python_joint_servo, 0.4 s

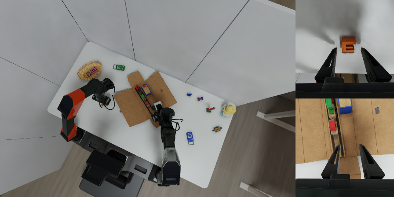R joints 24 105 -67 9 14 -18, 381 -128 92, 48 47 -73, 72 -69 3, 38. L joints -19 121 -92 72 -4 -21, 273 228 23, -25 -1 -97, 4 -100 0, 49. Camera 224 -130 1103, 19 8 -98, 41 -91 0
right.servo_j([0.415, 1.837, -1.177, 0.162, 0.239, -0.321])
right.gripper.move(0.038)
left.servo_j([-0.325, 2.116, -1.600, 1.261, -0.072, -0.362])
left.gripper.move(0.049)

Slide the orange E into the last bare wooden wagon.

right.gripper.move(0.039)
left.servo_j([-0.329, 2.116, -1.530, 1.193, -0.069, -0.360])
left.gripper.move(0.050)
